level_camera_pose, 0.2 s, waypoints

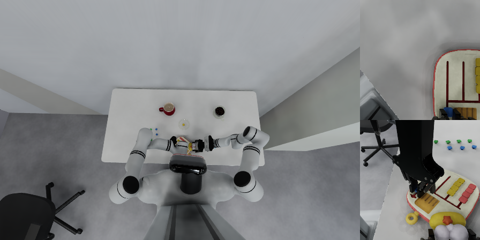R 103 1239 192, -70 71 1, 1 0 100, 52. L 12 1232 142, 3 100 0, 66 -2 75, 13. Camera 1264, 0 95 30, 100 0 0
R526810298430571501501500600052 L503808285503600500566498575013

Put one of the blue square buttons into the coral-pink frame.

R526810298430571501501500600046 L502808286503600500566498575000
